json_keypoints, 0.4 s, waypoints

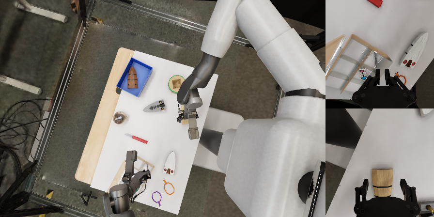R 204 -86 77, -14 32 -94, 91 41 1, 72. L 346 221 98, -23 -10 -97, -90 -36 25, 12. Camera 325 -62 927, 2 -6 -100, -97 -25 -1
{"right": {"points": [220.6, -124.1, 190.0, 162.4, -104.7, 77.2, 246.2, -67.5, 77.6]}, "left": {"points": [373.6, 232.9, 214.6, 331.9, 215.5, 102.3, 360.7, 226.9, 94.4]}}

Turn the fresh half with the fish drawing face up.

{"right": {"points": [216.9, -121.2, 148.9, 158.2, -102.2, 36.2, 242.5, -64.7, 36.3]}, "left": {"points": [373.5, 233.1, 214.6, 331.8, 215.8, 102.2, 360.5, 227.1, 94.4]}}
